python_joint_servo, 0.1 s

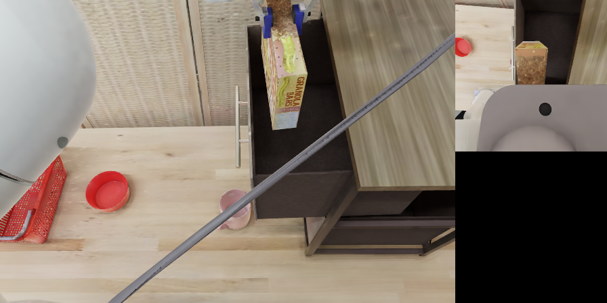R joints -6 -12 -27 -92 -8 82 8, 371 -301 590, -3 -3 -100, 8 -100 3, 26. Camera -1 -251 889, 51 5 -86, 2 -100 -4
arm.servo_j([-0.097, -0.214, -0.477, -1.607, -0.132, 1.424, 0.133])
arm.gripper.move(0.026)

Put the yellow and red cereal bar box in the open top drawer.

arm.servo_j([-0.102, -0.190, -0.508, -1.563, -0.082, 1.406, 0.058])
arm.gripper.move(0.024)
